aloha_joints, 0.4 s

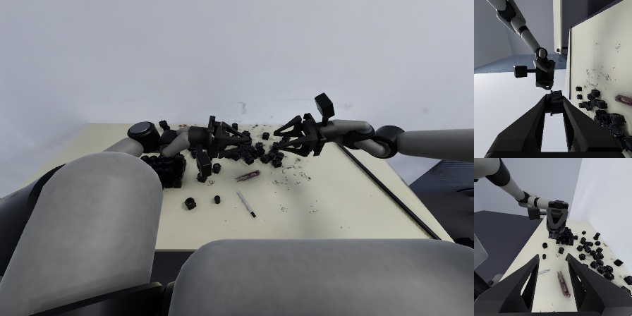R joints -63 66 -82 -103 62 -36 -59, 403 -53 227, -12 99 -12, 98 13 12, 47. L joints -10 62 -12 -126 -29 -61 -12, 394 45 226, 0 -99 -13, 1 13 -99, 26. Torso joints 520. Base. Camera 64 62 510, 69 0 -72, 0 -100 0
[-0.174, 1.087, -0.216, -2.194, -0.503, -1.061, -0.207, 0.29, -1.102, 1.156, -1.432, -1.798, 1.074, -0.630, -1.035, 0.52, 0.520, 0.000, 0.000, 0.000]

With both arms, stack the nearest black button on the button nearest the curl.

[-0.219, 1.145, -0.215, -2.152, -0.486, -1.103, -0.248, 0.26, -1.091, 1.111, -1.374, -1.687, 1.009, -0.670, -1.143, 0.48, 0.520, 0.000, 0.000, 0.000]
